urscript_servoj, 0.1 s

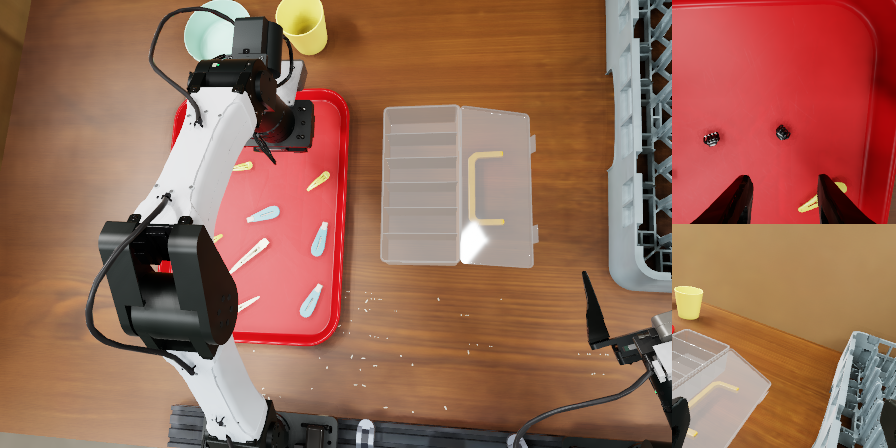R joints -2 2 2 0 -21 -13, 237 -194 206, 94 34 -2, 34 -92 22, 94. L joints 0 124 98 -58 0 0, 437 236 67, 10 -2 -99, -2 -100 2, 34. Camera 149 3 869, 19 19 -96, 5 -98 -18
servoj([-0.0379, 0.0388, 0.0320, 0.0057, -0.3687, -0.2319]) # right
rq_move(0) # right
servoj([-0.0001, 2.1560, 1.7032, -1.0079, 0.0051, 0.0003]) # left
rq_move(164) # left

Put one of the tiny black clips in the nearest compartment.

servoj([-0.0090, 2.2036, 1.7667, -1.0326, -0.0111, 0.0090]) # left
rq_move(180) # left
